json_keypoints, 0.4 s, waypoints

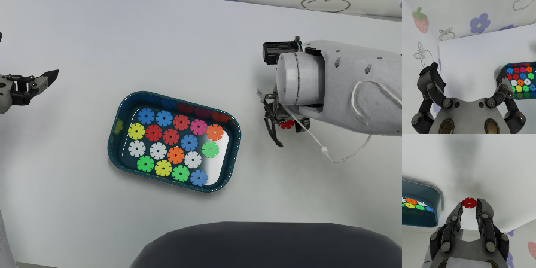R 411 -125 76, -1 0 -100, 11 -99 0, 30. L 458 347 219, 79 -21 -57, -27 -96 -2, 121. Camera 187 30 1020, 19 1 -98, 5 -100 0
{"right": {"points": [411.8, -125.5, 196.3, 407.9, -100.7, 76.4, 413.1, -150.0, 76.3]}, "left": {"points": [362.9, 372.6, 287.8, 438.8, 279.7, 217.4, 476.9, 415.0, 220.3]}}

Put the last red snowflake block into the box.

{"right": {"points": [391.2, -94.5, 226.3, 381.3, -78.7, 106.2, 397.0, -113.9, 106.5]}}
